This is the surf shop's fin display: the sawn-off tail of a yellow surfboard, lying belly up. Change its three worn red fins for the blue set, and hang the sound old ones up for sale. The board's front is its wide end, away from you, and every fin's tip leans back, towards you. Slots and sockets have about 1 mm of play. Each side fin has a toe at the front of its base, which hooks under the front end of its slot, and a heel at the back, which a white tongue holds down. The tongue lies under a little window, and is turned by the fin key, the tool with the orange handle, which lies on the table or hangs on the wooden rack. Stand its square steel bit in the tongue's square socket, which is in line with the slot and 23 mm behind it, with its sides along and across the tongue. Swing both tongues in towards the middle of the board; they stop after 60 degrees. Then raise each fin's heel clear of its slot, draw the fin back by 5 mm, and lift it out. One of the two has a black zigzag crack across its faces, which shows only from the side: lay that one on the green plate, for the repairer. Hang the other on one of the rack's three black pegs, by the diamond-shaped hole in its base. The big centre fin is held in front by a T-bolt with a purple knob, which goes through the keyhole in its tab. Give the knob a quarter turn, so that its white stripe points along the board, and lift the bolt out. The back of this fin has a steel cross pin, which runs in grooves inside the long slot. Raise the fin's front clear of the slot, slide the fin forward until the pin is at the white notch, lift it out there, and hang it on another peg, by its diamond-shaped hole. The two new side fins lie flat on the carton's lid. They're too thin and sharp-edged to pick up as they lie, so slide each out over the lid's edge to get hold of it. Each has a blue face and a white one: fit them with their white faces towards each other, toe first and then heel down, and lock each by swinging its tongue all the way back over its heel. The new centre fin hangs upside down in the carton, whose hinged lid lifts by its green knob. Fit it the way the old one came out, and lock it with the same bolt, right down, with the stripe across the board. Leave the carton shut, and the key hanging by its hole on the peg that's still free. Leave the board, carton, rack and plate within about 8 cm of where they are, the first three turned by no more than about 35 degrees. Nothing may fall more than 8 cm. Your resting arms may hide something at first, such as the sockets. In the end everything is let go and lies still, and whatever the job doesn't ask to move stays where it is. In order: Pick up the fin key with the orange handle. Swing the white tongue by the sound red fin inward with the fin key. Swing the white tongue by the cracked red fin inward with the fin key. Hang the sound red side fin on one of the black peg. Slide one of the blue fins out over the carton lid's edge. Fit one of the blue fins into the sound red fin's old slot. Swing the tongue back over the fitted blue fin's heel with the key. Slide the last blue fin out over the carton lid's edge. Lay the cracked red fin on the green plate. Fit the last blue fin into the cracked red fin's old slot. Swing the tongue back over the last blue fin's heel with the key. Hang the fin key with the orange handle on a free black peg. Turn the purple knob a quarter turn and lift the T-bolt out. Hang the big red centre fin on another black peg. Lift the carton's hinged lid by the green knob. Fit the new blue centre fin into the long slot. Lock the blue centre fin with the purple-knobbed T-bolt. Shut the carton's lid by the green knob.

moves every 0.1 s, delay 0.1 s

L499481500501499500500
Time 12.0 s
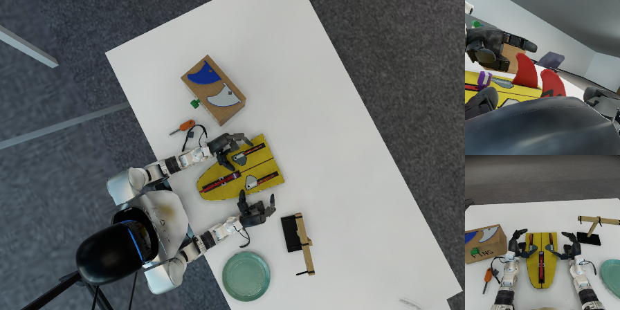C588 R523745226499479598592463492096e463742175 L509738258572477434556464574096e430741243

L498463501502499501500
L493470503509495503500
L489489504515492506500
L486504505519490508493
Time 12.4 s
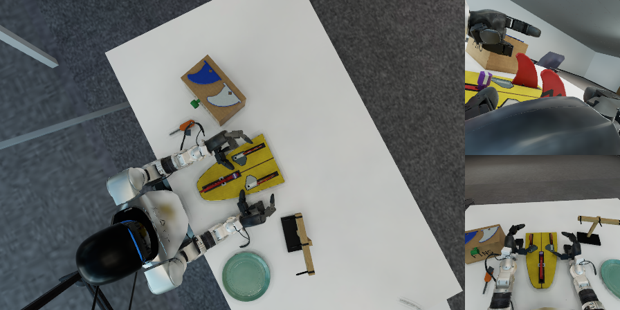C588 R523745226499479598592463492096e463742175 L507729259575481436554461575096e428741244

L486505506521491507493
L486505507521491506492
L486505507522492506494
L486505507522492506492
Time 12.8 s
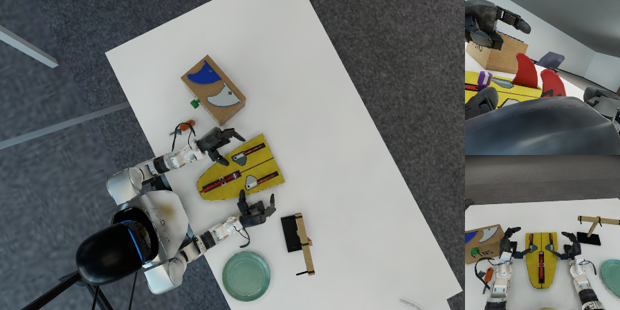C588 R523745226499479598592463492096e463742175 L502731261582502443550449570091e422741244

L485505507523493506494
L484506508523493506492
L484506508523494506494
L484505508524496505493
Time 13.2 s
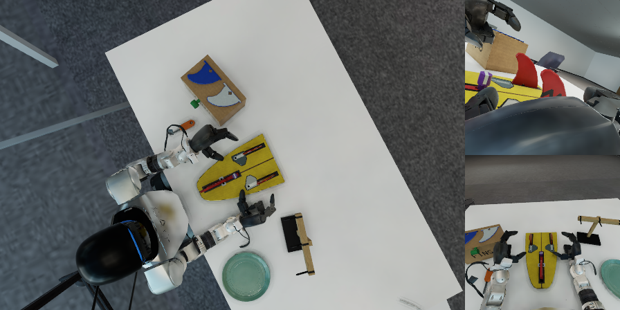C588 R523745226499479598592463492096e463742175 L496733264585523453550436559083e416740246

L484505508524497505495
L484506508524498505492
L484506509524498505494
L483506510524500505492
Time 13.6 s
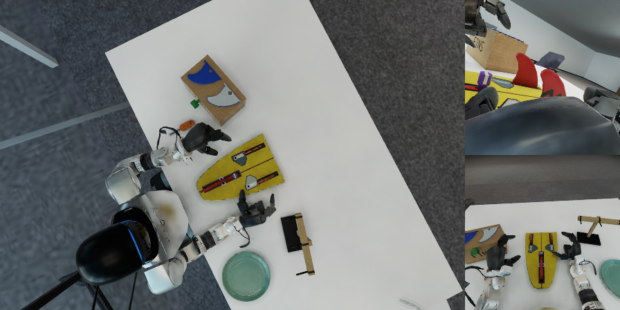C588 R523745226499479598592463492096e463742175 L491736266584540464553426541076e410738248

L482506511524500505494
L482506511524501505492
L482507512524502506494
L482507512524503506492
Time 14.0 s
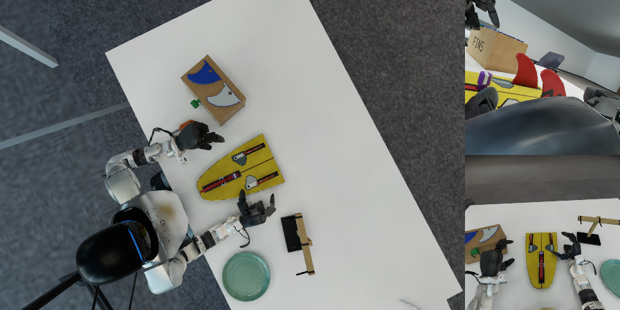C588 R523745226499479598592463492096e463742175 L485738269581553474558421518068e404734251

L482507513523504506494
L481507513522505507492
L481507514522506507494
L481507514522507507492
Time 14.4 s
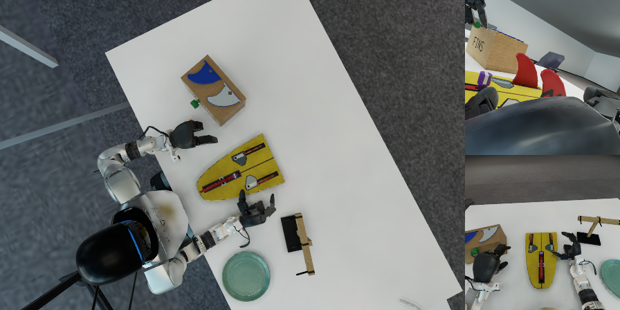C588 R523745226499479598592463492096e463742175 L479740271575565484565424493061e400729256

L481507514521508508494
L480508514520508509492
L480507515520509509494
L480507515519510509494
